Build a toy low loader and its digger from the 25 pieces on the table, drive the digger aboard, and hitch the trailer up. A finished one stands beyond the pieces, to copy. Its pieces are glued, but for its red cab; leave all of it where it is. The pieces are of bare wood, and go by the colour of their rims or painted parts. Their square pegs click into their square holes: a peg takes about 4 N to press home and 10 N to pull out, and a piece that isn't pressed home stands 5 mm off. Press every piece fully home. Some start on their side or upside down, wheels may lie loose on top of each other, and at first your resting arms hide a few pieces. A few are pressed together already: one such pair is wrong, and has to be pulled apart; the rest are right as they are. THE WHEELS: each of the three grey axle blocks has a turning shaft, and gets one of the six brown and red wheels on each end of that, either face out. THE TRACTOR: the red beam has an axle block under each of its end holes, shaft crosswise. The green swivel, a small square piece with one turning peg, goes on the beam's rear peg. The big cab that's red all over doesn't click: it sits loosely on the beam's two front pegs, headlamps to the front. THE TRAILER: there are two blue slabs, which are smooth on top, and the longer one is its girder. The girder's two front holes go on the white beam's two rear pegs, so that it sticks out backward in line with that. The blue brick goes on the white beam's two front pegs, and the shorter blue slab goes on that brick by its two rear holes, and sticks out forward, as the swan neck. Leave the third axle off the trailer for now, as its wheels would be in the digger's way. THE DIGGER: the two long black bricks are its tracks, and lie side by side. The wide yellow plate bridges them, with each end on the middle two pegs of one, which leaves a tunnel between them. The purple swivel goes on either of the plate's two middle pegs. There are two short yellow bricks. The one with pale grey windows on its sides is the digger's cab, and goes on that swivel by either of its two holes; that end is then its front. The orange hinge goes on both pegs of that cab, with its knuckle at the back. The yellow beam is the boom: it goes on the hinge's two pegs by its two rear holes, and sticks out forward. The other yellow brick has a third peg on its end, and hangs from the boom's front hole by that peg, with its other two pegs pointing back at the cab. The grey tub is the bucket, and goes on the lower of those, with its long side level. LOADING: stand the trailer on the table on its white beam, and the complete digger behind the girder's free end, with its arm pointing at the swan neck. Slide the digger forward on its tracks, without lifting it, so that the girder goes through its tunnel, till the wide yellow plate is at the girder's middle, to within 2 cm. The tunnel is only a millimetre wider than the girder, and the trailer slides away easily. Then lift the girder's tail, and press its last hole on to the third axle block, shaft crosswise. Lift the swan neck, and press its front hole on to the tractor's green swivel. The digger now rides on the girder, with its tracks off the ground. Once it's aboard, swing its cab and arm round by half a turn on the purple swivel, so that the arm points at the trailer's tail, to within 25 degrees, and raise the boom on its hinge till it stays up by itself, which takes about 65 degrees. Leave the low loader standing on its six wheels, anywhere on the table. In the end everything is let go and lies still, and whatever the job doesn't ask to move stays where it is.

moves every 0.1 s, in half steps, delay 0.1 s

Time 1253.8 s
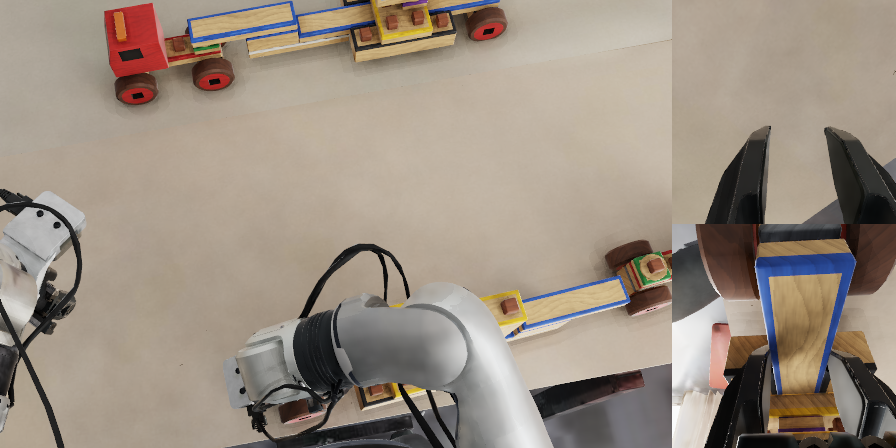C572 R502720284530595508477499597031e520649279 L431706300510599513582499443030e432653254

R488498499
R490498499
R494498499
R494498499
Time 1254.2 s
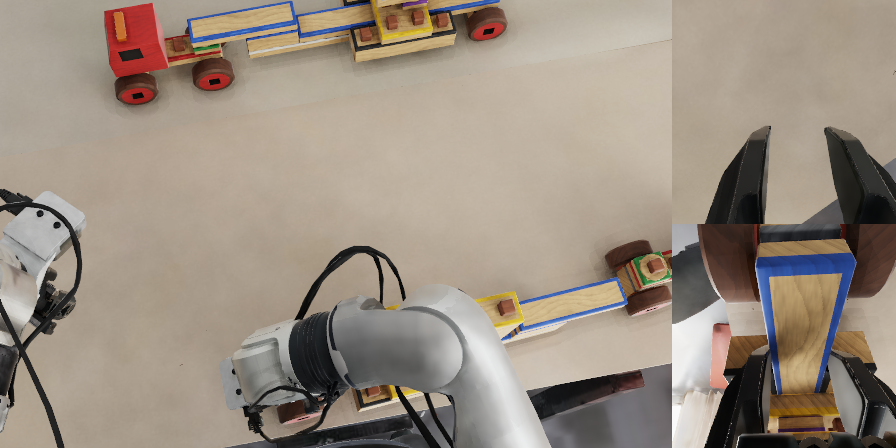C572 R501720284531595507477500597031e519649278 L431706300510599513582499443030e432653254

R494498499
R494498499
R494498499
R494498499
R494498499
R496498500
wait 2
